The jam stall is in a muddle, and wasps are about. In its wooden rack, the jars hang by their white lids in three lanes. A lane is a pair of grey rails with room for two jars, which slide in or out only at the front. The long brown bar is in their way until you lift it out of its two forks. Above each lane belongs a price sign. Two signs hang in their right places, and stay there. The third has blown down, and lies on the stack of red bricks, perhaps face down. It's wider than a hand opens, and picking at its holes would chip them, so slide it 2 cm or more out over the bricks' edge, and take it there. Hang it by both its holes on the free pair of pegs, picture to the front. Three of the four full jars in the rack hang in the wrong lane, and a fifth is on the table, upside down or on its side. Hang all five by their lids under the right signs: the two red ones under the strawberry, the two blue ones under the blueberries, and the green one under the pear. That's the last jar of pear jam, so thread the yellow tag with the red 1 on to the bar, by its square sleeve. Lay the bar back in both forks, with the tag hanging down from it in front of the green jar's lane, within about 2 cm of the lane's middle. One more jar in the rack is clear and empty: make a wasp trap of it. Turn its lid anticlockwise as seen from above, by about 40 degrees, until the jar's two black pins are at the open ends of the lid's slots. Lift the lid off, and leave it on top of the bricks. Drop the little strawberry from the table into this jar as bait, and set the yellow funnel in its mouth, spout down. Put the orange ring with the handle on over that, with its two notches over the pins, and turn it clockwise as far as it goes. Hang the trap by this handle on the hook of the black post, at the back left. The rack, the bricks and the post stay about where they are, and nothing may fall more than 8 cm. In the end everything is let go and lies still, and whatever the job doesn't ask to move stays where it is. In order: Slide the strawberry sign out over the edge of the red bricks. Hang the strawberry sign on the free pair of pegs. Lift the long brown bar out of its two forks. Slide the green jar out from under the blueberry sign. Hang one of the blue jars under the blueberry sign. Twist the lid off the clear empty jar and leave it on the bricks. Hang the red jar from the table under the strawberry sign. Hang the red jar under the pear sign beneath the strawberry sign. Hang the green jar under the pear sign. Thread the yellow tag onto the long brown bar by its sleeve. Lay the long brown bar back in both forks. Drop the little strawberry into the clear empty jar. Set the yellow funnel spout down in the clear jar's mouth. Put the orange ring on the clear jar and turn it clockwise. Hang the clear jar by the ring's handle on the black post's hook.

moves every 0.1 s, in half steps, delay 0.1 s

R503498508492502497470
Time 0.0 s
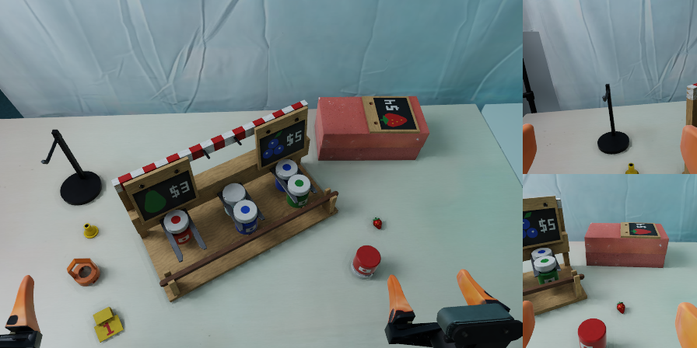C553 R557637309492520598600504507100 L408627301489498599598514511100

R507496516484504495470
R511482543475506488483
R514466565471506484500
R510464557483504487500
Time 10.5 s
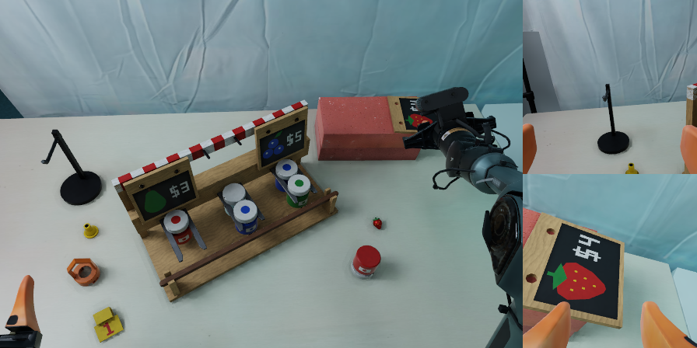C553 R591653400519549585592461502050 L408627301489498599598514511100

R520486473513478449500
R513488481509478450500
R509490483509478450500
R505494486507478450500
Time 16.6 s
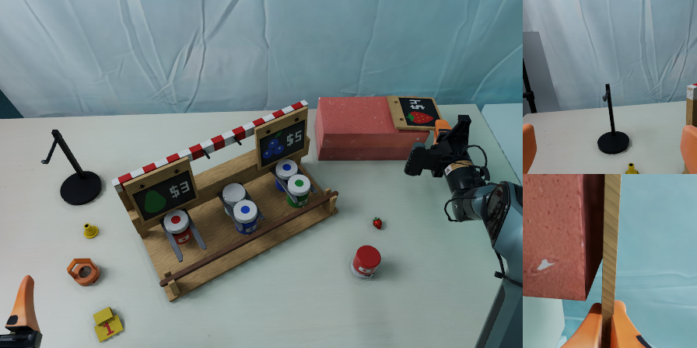C553 R596664408504511599502401511007 L408627301489498599598514511100

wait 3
R499476490 L510486507496506496460
R497454480 L519474515490512493460
R471436456501500510494 L540448535483520487460
R448424437501500520494 L553432549477528481468
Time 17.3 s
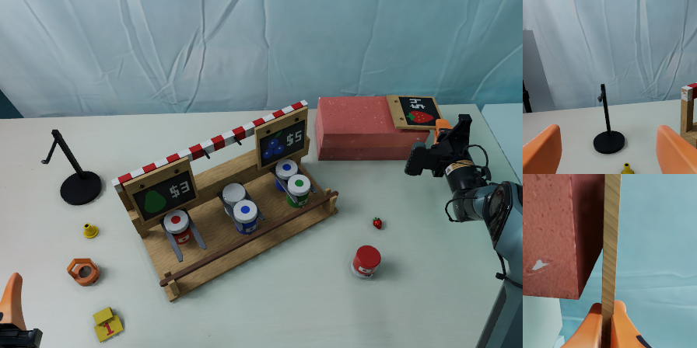C553 R595661406503511599502401511007 L410625302493501600599513507060

R434432432502500528494 L559432556477526479481
R432442438504502528494 L559442556479524479494
R435452444504502528494 L555452556479520481500
R460464461505502520494 L538470538485514485500
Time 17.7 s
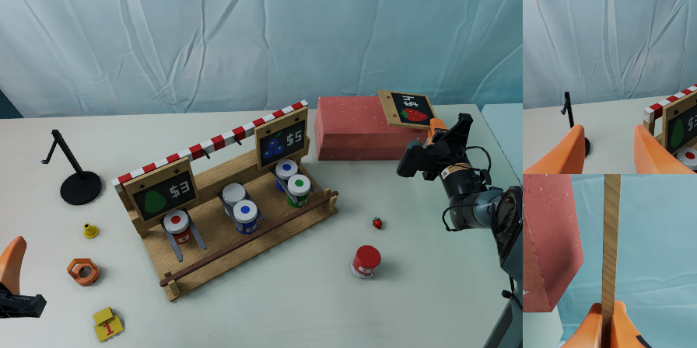C553 R585651396502511599514402511007 L419614311508513599600505491035

R462464462505502520494 L540474539485512485500
R457462455505504522494 L547474543483514485500
R447456447504504526494 L557466554481516483500
R460464461505502520494 L542474539487512487500
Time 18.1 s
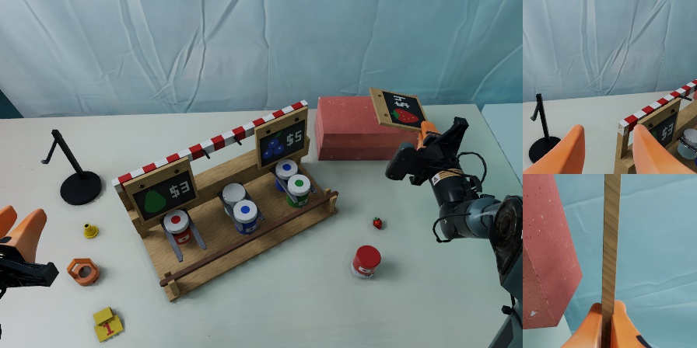C553 R577647390501510599524404510007 L426609318517520597599496484035

R461464459505502520494 L546478539487510487500
R457464453505502522494 L553480544485512489500
R447458445504504526494 L565476552483512487500
R461468459503502520494 L546482537487508491500
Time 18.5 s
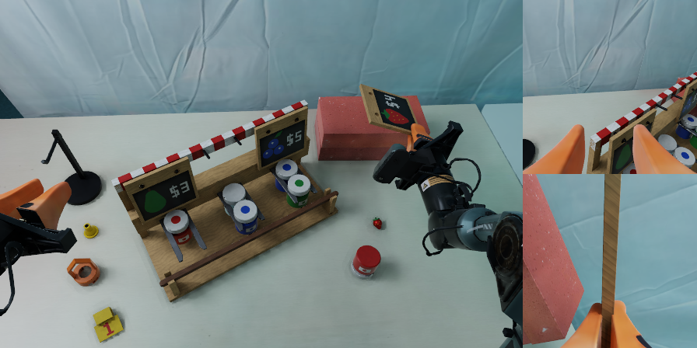C553 R569641383500509600534406509007 L434605325525526593597488478035

R461466459503504520494 L548484537487506491500
R459468453503504522494 L555484542487508489500
R449466445500504526494 L569482551483508487500
R465478460501502520494 L550488537489506491500
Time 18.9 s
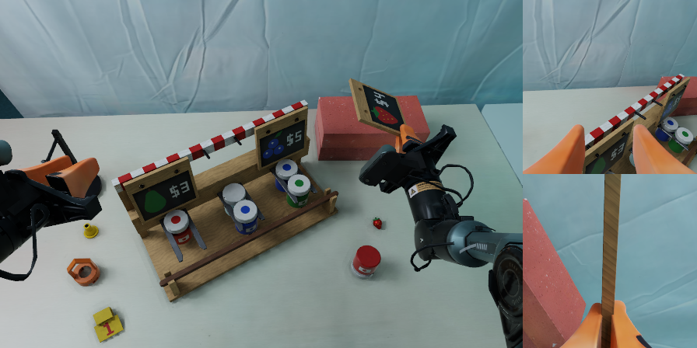C553 R559634376499506600545411506007 L444601333532532589594480474035

R465478460499502520494 L552490535487504489500
R459476453499504522494 L560492538487504489500
R447470445500504526494 L571486545485506487500
R465480458499504520494 L550492531489504491500
